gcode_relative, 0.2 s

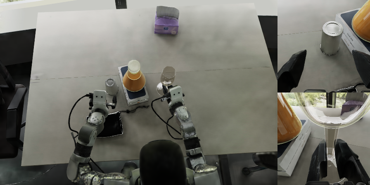R 410 -70 79, 94 32 -14, 32 -95 -3, 15. L 374 186 92, 85 -15 -51, -17 -98 1, 75. Camera -3 59 1077, 36 -1 -93, -6 -100 -1

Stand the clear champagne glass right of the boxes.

T1 G91 G1 X8.4 Y19.0 Z-9.2 A0.0 B-0.2 C0.3 S0.0
T2 G91 G1 X0.0 Y0.0 Z0.0 A0.0 B0.0 C0.0 S75.5
